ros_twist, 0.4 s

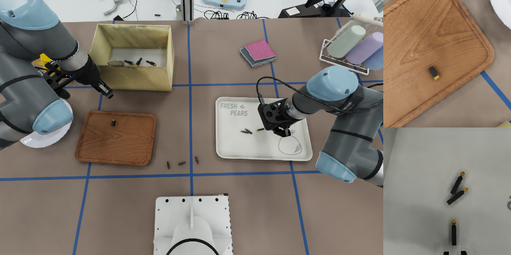R 376 -325 38, 0 -1 -100, 98 20 0, 17. L 494 294 123, 0 1 -100, 67 75 0, 19. Camera 189 -7 648, 30 -1 -95, -3 -100 0

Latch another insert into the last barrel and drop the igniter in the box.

right_twist: {linear: {x: 0.000, y: 0.000, z: 0.000}, angular: {x: 0.00, y: 0.00, z: 0.00}}
right_gripper: {position: 0.017}
left_twist: {linear: {x: -0.065, y: 0.019, z: -0.092}, angular: {x: 0.00, y: 0.00, z: 0.66}}
left_gripper: {position: 0.020}
